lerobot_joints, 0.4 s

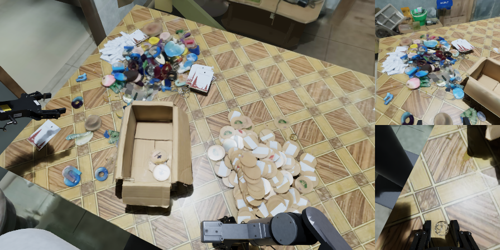R joints 37 69 -57 -123 12 20 69, 238 -123 16, -18 47 -87, 93 37 1, 36. L joints 27 41 -58 -119 -17 56 -68, 360 433 185, 76 -30 -58, -37 -93 1, 70. Camera 151 -69 762, 45 19 -88, 39 -92 0
{"right_j1.pos": 37.2, "right_j2.pos": 69.4, "right_j3.pos": -57.4, "right_j4.pos": -123.2, "right_j5.pos": 12.5, "right_j6.pos": 20.4, "right_j7.pos": 69.0, "right_grip.pos": 51, "left_j1.pos": 26.6, "left_j2.pos": 40.6, "left_j3.pos": -57.8, "left_j4.pos": -119.2, "left_j5.pos": -17.0, "left_j6.pos": 56.0, "left_j7.pos": -68.2, "left_grip.pos": 100}

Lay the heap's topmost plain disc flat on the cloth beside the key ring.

{"right_j1.pos": 40.8, "right_j2.pos": 73.3, "right_j3.pos": -52.2, "right_j4.pos": -122.5, "right_j5.pos": 19.8, "right_j6.pos": 28.7, "right_j7.pos": 70.5, "right_grip.pos": 63, "left_j1.pos": 26.6, "left_j2.pos": 40.6, "left_j3.pos": -57.8, "left_j4.pos": -119.2, "left_j5.pos": -17.0, "left_j6.pos": 56.0, "left_j7.pos": -68.2, "left_grip.pos": 100}
